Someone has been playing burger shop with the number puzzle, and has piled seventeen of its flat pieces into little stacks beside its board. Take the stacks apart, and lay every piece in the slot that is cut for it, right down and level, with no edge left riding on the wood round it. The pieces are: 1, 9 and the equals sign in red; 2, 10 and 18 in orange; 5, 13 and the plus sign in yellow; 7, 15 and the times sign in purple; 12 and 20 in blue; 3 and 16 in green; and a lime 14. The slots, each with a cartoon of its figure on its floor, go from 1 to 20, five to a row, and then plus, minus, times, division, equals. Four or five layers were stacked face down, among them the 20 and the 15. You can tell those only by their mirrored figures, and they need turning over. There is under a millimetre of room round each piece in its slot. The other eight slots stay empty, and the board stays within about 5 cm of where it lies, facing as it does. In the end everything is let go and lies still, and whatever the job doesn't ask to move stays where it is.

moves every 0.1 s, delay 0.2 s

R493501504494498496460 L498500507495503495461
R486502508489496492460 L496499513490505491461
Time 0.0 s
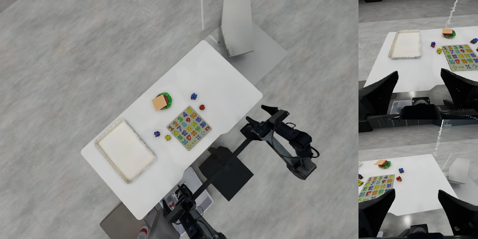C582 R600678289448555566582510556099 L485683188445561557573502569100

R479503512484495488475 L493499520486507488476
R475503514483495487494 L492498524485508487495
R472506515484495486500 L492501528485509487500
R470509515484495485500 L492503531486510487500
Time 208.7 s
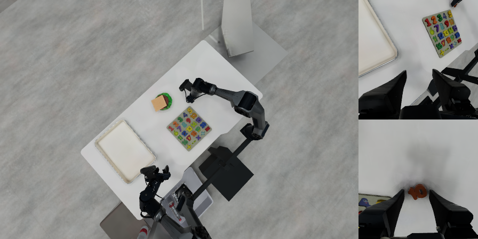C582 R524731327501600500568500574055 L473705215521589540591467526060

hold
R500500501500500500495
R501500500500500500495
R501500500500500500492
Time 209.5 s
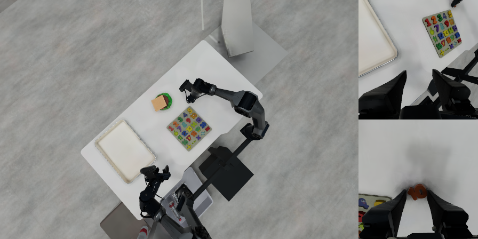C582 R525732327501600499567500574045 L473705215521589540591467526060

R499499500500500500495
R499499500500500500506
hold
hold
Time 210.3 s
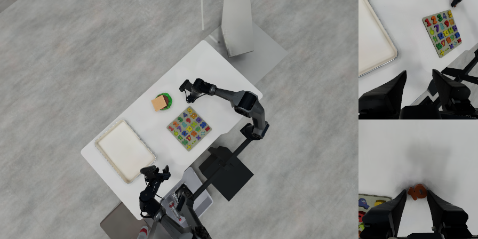C582 R524732327501600500567500574045 L473705215521589540591467526060

R500492500500502500500
R500483500500503500500
R500481488500509500500
R500480476500514500500
R500484463500518501500
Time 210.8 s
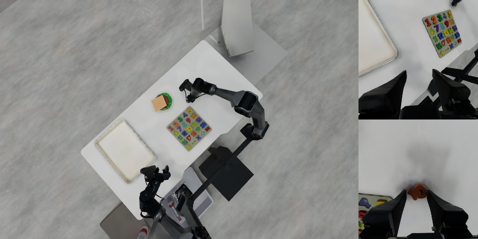C582 R524730327501600499568500573045 L473705215521589540591467526060

R502491455499519500500
R503496462500516500500
R501497463500516501500
R500496463500516501500
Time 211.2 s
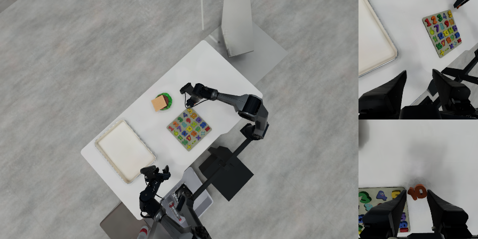C582 R524726316502600499580499559045 L473705215521589540591467526060

R500496467500515501500
R500497470501513501500
R501498475501511502500
R501498478501509502500
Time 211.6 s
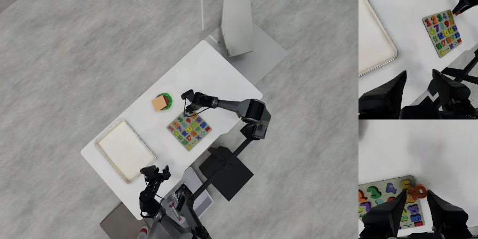C582 R524726304502600499589499545045 L473705215521589540591467526060

R501498482501507501500
R501498487501505501500
R501501491501504501500
R501503494
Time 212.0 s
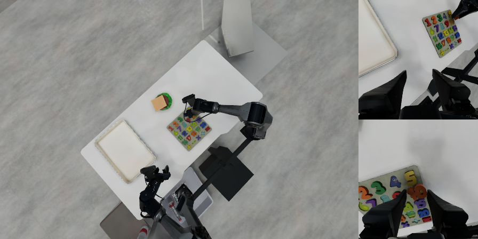C582 R524726297502600499593499537045 L473705215521589540591467526060

R501505495501502501500
R501506495501502501500
R501507495501502500500
R501506496
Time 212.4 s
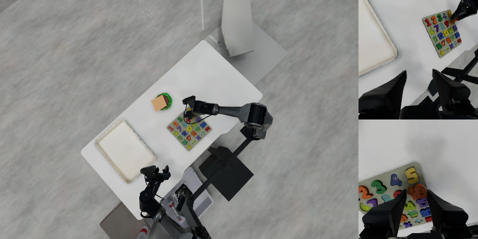C582 R524727295501600499594499533045 L473705215521589540591467526060

R502504498
R503504499
R503504499
R503504499
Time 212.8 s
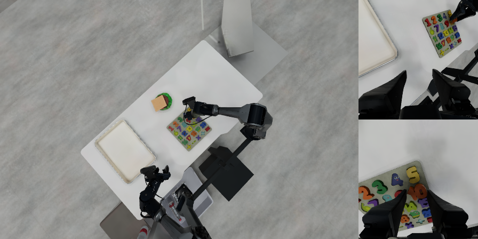C582 R523728294500600499595500532045 L473705215521589540591467526060

R503504499
R503503499
R502502500
hold
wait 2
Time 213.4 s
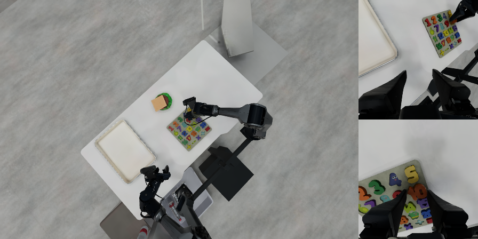C582 R524729294501600500595499532045 L473705215521589540591467526060

R500503498499501501500
R500505497499501502500
R500505497
R499504497
R498502497
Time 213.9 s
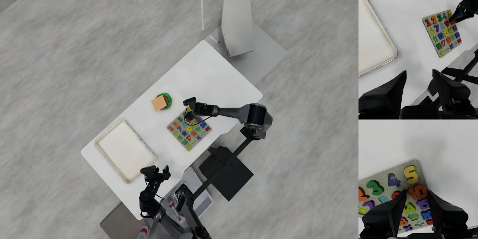C582 R524730294500600500595500532045 L473705215521589540591467526060

R498501498
R499501498
R500501498499501501514
R500501498
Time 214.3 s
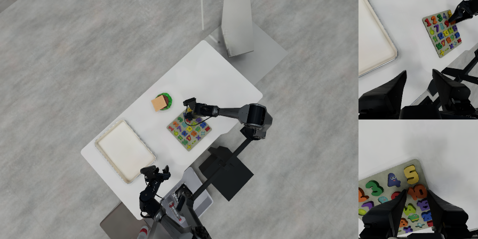C582 R524731294500600500595500532045 L473705215521589540591467526060

R498500498499501500496
R496499498500500500492
R496499498500500500495
R494498498
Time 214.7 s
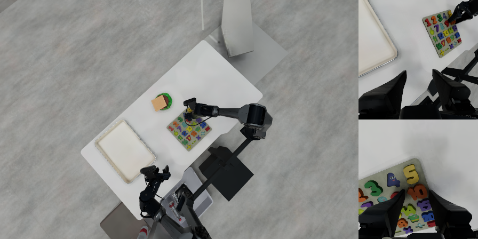C582 R524731293499600500595501531051 L473705215521589540591467526060

R496498500
R497498501
R498498501
R498497501
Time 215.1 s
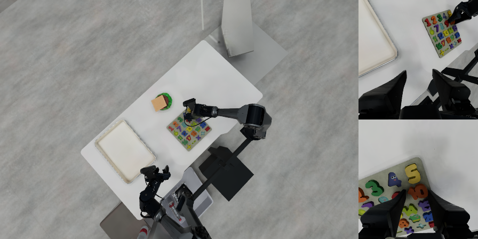C582 R523732293499600500595501531048 L473705215521589540591467526060

R498498501
R498498501
R498498501
R498498501
R498498501
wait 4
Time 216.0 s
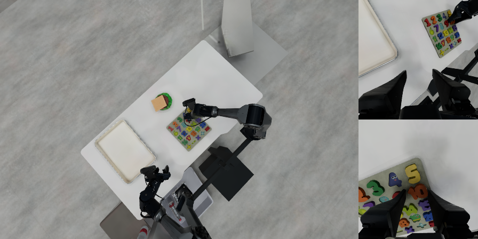C582 R523731293499600500595501531048 L473705215521589540591467526060

hold
R501500500
R501500500500500500495
R501500500500500500495
R501500500500500500495
R501500500500500500495
R501500500500500500495
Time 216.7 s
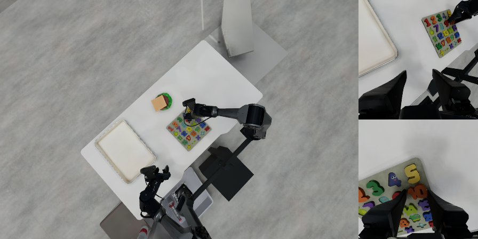C582 R523731293499600500595501531045 L473705215521589540591467526060

R501500499500500500506
R501499498
R502499497
R502500496
R502500496500500500514
R502500497
R502500498500500500496
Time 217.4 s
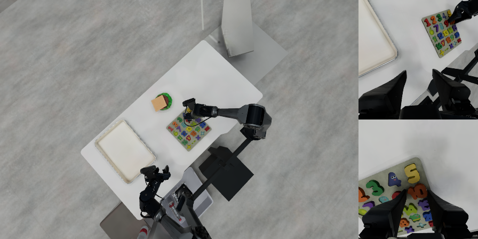C582 R523731293499600500595501531048 L473705215521589540591467526060

R501499498500500500492
R500499498500500500494
R500499498
hold
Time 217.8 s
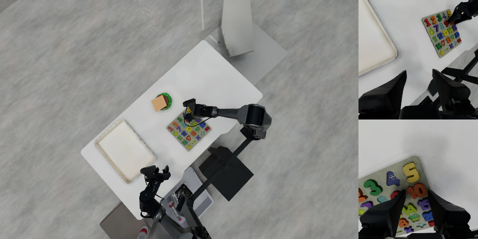C582 R523731292500600500595500531049 L473705215521589540591467526060

hold
hold
hold
R499492500500498501500
